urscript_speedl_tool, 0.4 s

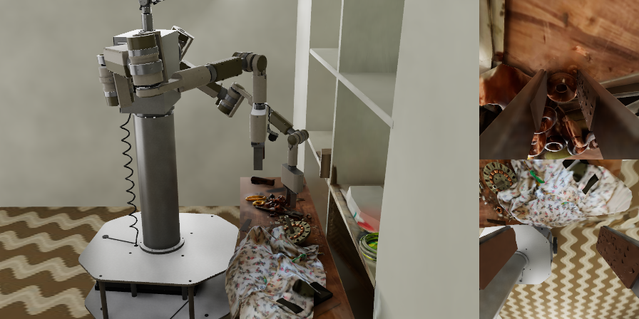R 61 515 1403, 1 100 2, -11 2 -99, 84. L 229 922 1954, 0 100 0, 37 0 -93, 29. Camera 941, 0 34 94, 100 0 0

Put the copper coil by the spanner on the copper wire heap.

speedl(in_tool([0.000, 0.000, 0.000, 0.00, 0.00, 0.00]), a=5) # right
rq_move(0) # right
speedl(in_tool([-0.059, -0.049, -0.099, 0.00, 0.00, -0.05]), a=5) # left
rq_move(199) # left
